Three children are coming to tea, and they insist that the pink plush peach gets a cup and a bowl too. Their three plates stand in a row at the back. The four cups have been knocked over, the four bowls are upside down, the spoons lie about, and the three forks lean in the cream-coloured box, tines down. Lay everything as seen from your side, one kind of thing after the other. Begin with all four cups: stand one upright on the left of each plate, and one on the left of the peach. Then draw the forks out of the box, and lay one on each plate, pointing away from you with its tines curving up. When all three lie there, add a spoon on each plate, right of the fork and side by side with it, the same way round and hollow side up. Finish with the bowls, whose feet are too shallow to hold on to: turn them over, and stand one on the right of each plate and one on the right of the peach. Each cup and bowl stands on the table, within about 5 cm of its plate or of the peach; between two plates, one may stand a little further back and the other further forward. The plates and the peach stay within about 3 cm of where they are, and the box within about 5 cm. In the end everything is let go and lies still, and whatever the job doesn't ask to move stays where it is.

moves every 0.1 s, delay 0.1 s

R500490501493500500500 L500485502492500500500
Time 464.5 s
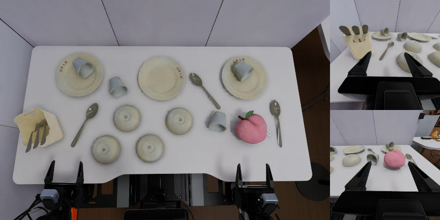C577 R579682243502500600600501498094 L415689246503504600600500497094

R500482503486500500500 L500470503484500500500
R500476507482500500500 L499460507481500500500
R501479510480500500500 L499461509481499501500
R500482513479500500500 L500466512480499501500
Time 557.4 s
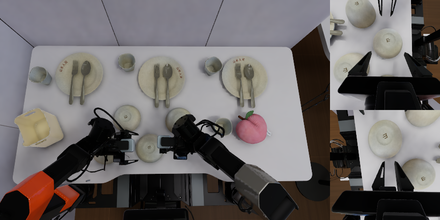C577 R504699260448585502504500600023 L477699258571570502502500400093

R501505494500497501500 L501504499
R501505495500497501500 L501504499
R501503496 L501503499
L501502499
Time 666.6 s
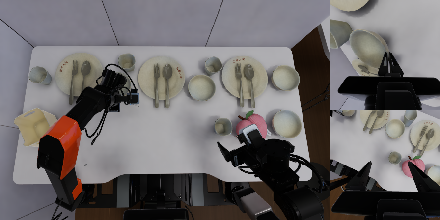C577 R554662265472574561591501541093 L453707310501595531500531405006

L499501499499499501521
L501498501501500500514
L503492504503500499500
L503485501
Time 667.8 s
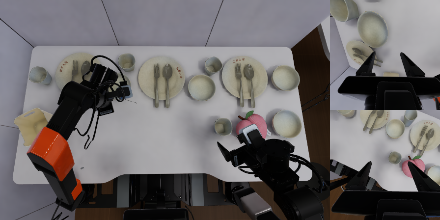C577 R554662265472574561591501541093 L448686301500597524529523407078

L486470483504482492509
L485475480505483491500
L484481478505484491500
L483485477506483491500
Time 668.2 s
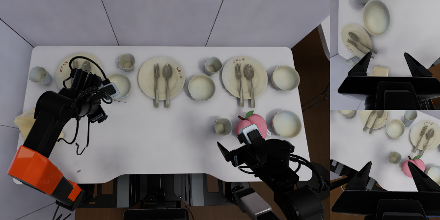C577 R554662265472574561591501541093 L442675293505595529557521421093

L483487476506483491500
L483489475506484491500
L483489476506484491500
L483489476506484491500
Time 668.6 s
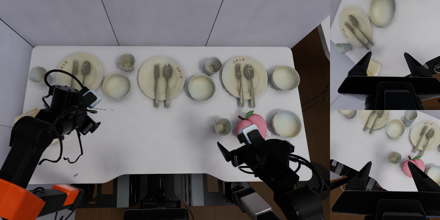C577 R554662265472574561591501541093 L436671284508593537575519436093

L483489476506484491500
L483489476506484491500
L483489476506484491500
L490492486504490494500
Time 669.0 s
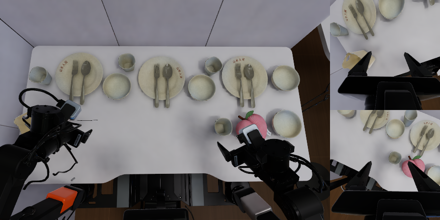C577 R554662265472574561591501541093 L429668275509589545589513457093

L491493488504492495500
L490494487504490494500
L489492485505490494500
L494493491504494496500
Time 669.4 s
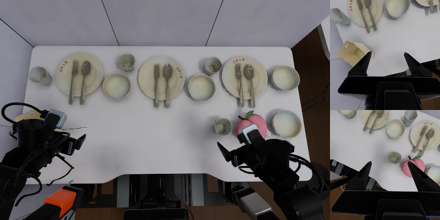C577 R554662265472574561591501541093 L425666269509586551595508471093

L495495493502495497500
L495496493502495497500
L495495493503495497500
L496496493502495497500
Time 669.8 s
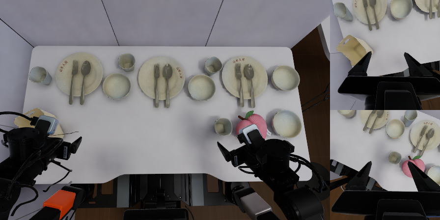C577 R554662265472574561591501541093 L423664267508584554598505478093

L496496494502495497500
L496496494502496497500
L496496493502496497500
L498497495501497498500
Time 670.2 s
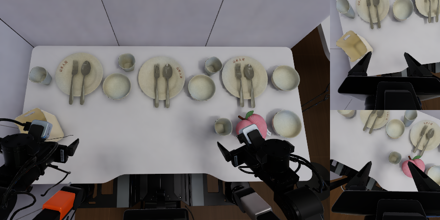C577 R554662265472574561591501541093 L421663264508582557599501485093

L499498498
hold
hold
hold
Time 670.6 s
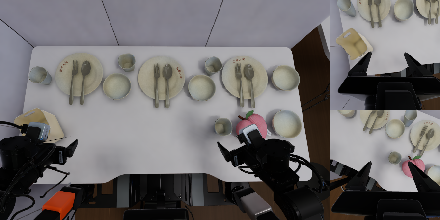C577 R554662265472574561591501541093 L421663264507582557599500487093

L501498500
hold
hold
hold
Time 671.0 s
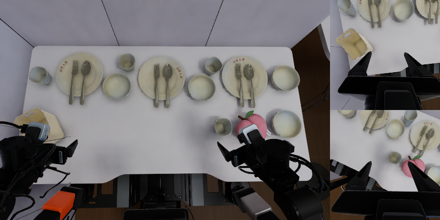C577 R554662265472574561591501541093 L421663264507582557599500487093

hold
hold
hold
hold
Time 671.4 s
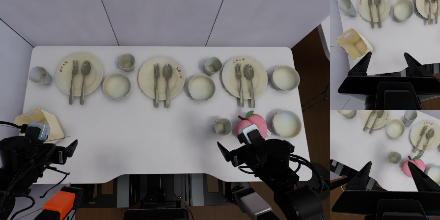C577 R554662265472574561591501541093 L421663264507582557599500487093

hold
hold
hold
hold
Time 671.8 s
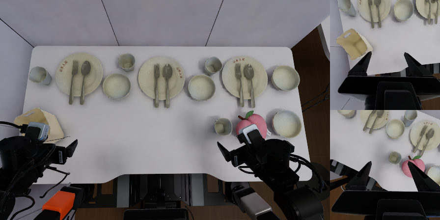C577 R554662265472574561591501541093 L421663264507582557599500487093

done
